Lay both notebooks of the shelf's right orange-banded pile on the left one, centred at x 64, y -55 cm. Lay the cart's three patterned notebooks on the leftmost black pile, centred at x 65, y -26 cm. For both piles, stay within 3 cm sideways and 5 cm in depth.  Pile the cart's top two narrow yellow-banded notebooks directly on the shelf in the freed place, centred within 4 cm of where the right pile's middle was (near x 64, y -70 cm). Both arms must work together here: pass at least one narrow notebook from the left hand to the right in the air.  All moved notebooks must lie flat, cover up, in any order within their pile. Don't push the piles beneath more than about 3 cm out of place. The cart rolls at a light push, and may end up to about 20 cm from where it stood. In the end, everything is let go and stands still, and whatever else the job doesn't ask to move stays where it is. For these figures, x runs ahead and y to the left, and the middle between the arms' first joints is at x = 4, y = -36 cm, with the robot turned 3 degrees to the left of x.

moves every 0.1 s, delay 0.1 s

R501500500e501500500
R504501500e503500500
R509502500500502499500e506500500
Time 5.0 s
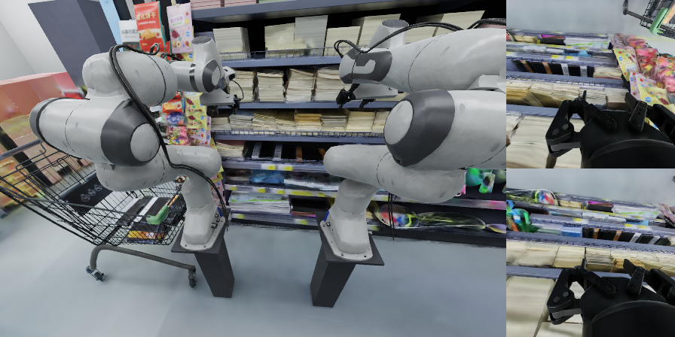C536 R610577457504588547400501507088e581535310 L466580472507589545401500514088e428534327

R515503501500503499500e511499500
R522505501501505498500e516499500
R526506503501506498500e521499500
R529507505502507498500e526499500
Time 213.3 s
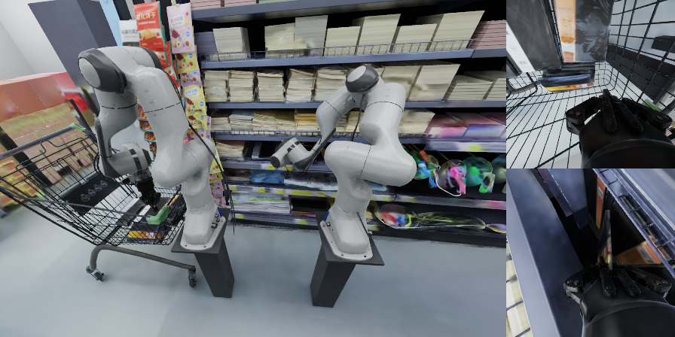C536 R577654511562521575454588513009e615554438 L367676407519592465593472476001e407515402

R484499505497500498492e508523508
R484501505497500499492
R489503504496501499492
R493502503496501499492
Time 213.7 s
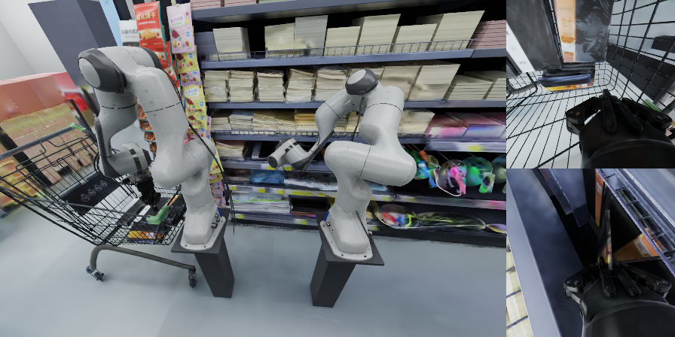C536 R574654512562520576455588513009e616557440 L367676407519592465593472476001e407515402

R494500503497500499492
R495499503
R495498503
R495498503497500499492
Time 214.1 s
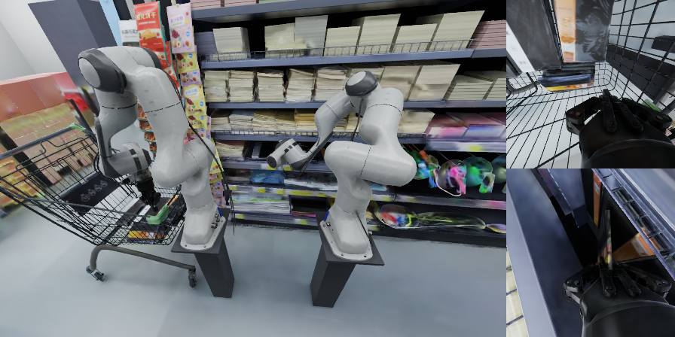C536 R574654512562521575455588513009e616558440 L367676407519592465593472476001e407515402

R496499502
R498500501
hold
R501502499
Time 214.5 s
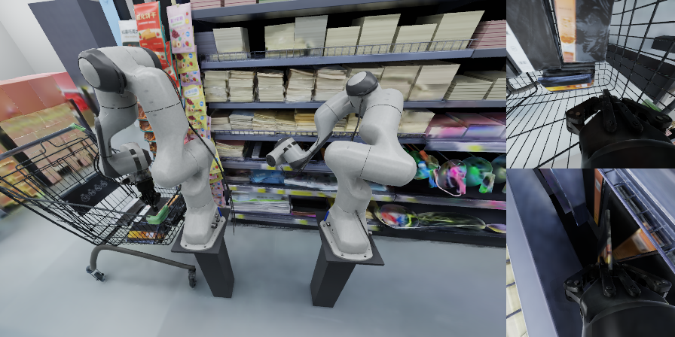C536 R573653513562522575456589511009e616559440 L367676407519592465593472476001e407515402

hold
hold
hold
hold
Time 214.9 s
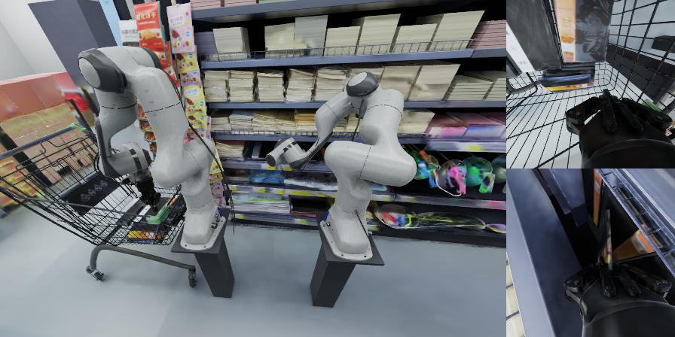C536 R573654513563522575455589511009e617559440 L367676407519592465593472476001e407515402

hold
R503499500
R505499499
R507500499501500501492
R508500499e514505496
R507501498501499502492e516506496
R505502497501499503492
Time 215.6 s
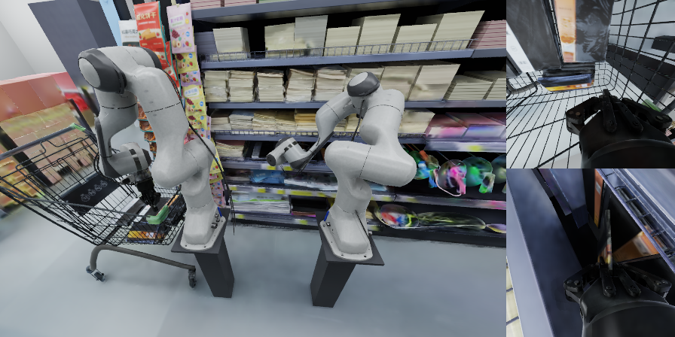C536 R575654513563522574455589512009e618560440 L367676407519592465593472476001e407515402

R503502496501498502514
R501500496501497500509
R496500497501497501509
R493501497500498502500e508508499
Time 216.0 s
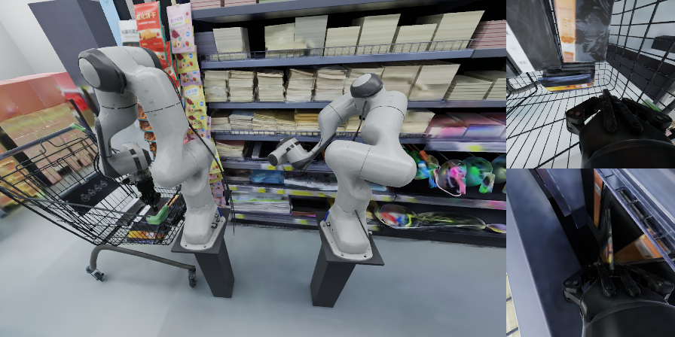C536 R576654513562523575454588512018e621561439 L367676407519592465593472476001e407515402

R491502498500499504500e508510500
R491503498500499505500
R491506497499500506500
R492507498499500506500
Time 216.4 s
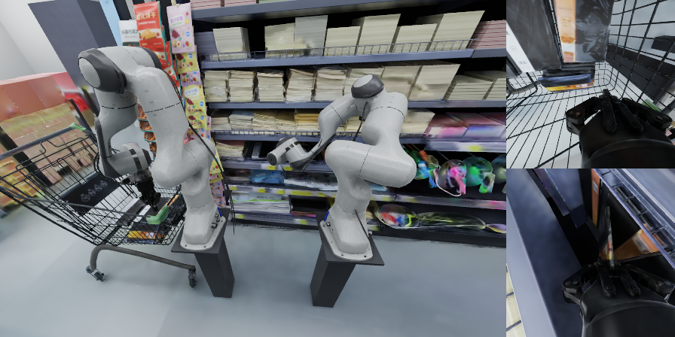C536 R573654513562525575450586512017e622563439 L367676407519592465593472476001e407515402

R491509498499500507500
R491510499499501508500
R492511499499501510505e511515500
R493513499500501511505e513515499
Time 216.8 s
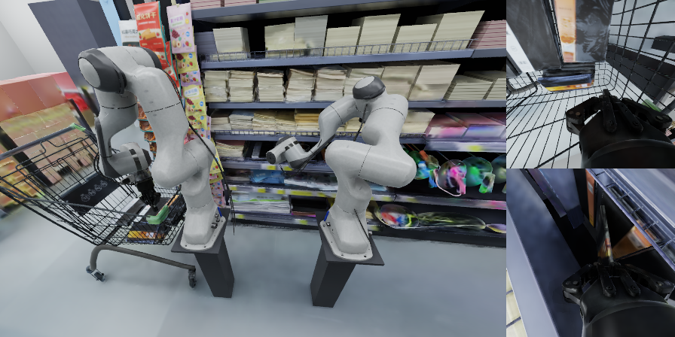C536 R571654513561528574446584512021e624565439 L367676407519592465593472476001e407515402

R494514499500501512505
R494515499500501513500
R494515499500501513500
R493514499500501513500
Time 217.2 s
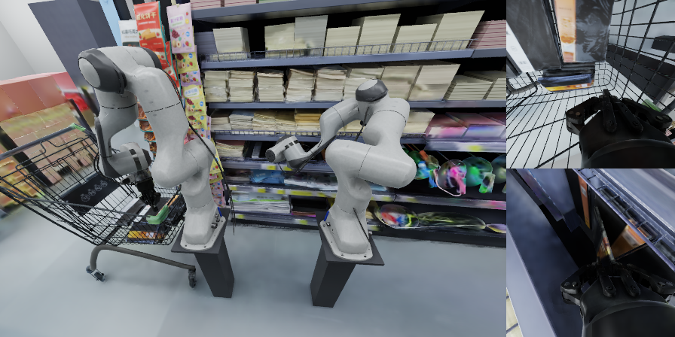C536 R571656513561532573441580514023e627568439 L367676407519592465593472476001e407515402

R493514499500500513500
R493514499500500514500
R491512498500500511500
R489510498500499509500
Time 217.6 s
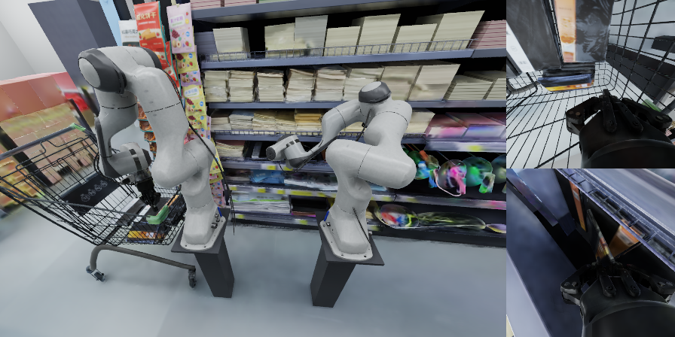C536 R571657513559537571435575515023e629570438 L367676407519592465593472476001e407515402

R486509496500499507500
R485509496500498506500
R484508493500498505505
R484507491500499504505
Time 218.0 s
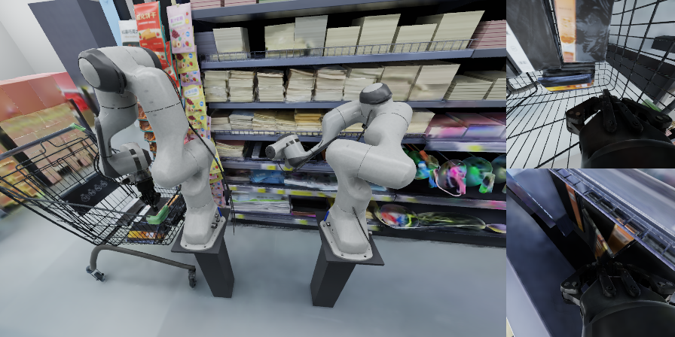C536 R569658513558539571433573515025e629571438 L367676407519592465593472476001e407515402

R485506490501499504500
R487504488501499503500
R490503486
R491502484
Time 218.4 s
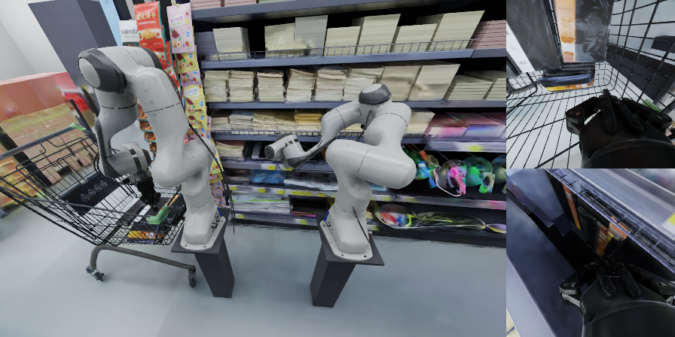C536 R566657512557539572432572514029e629572439 L367676407519592465593472476001e407515402

R492503484
R494504486
R495505488
R496506489
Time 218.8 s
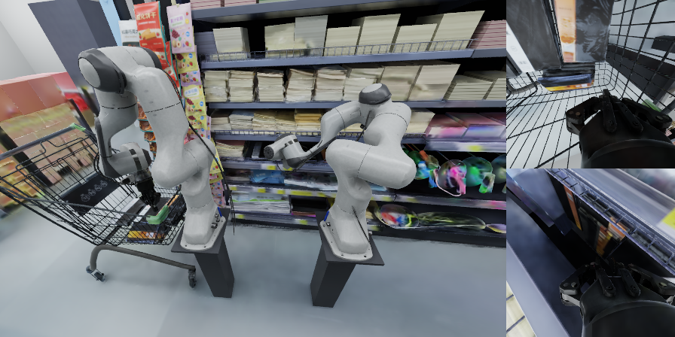C536 R565656510557539573432572514029e629572439 L367676407519592465593472476001e407515402

R496506490
R496506490
R496505492
R497503495
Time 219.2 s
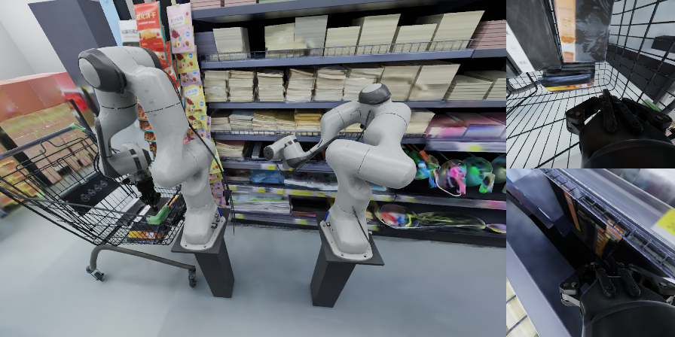C536 R564658508556541572431571514029e628572439 L367676407519592465593472476001e407515402

R499502498
hold
R503500501
R503500502
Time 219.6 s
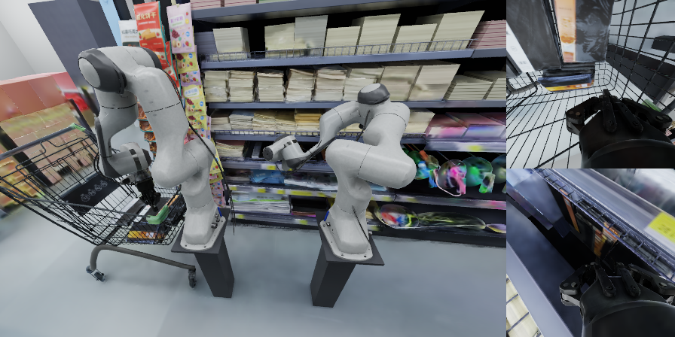C536 R564658507556541572430570515029e628572439 L367676407519592465593472476001e407515402

R502499502
R501498502
R500498502
R500499502
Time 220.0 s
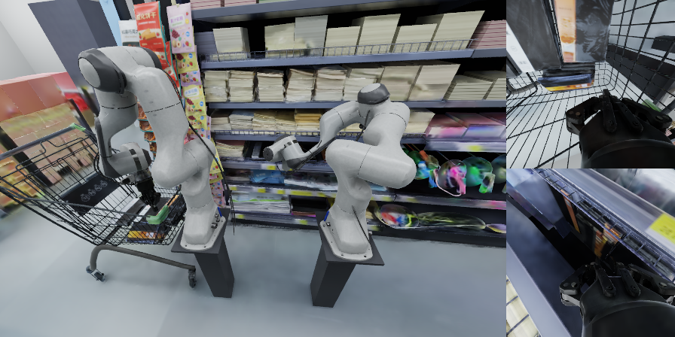C536 R564658508557540572431571515029e628571439 L367676407519592465593472476001e407515402

hold
hold
hold
hold
R513500498503502505511
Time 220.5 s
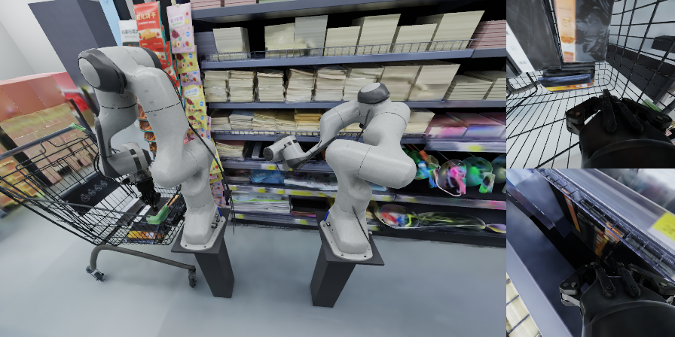C536 R565658508557540572431571515029e629571438 L367676407519592465593472476001e407515402

R528498496506504510511
R536497495507505512508
R545497493507505514511
R547497492508504515510
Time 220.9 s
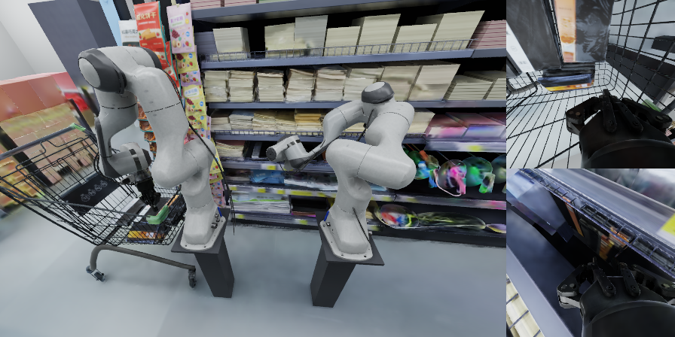C536 R573658507558540571427564524041e634570434 L367676407519592465593472476001e407515402

R545497491508504515509
R544497490508504516514e542483456
R543498490508505516513e537480455
R540497491509505515511
